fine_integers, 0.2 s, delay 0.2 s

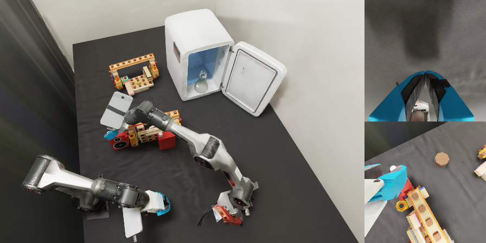R 273 252 169, 21 64 -74, 95 -30 0, 42. L -34 1 89, 4 -29 -96, 98 19 -2, 0. Camera -191 -45 1030, 51 -3 -86, -3 -100 1
27252,25155,16912,-20904,-15306,-8138,4200,-3382,104,8869,18498,22460,-2984,0

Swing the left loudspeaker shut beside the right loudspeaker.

27048,25592,16967,-20690,-15288,-8145,4308,-4183,-170,8722,18581,22597,-3201,50
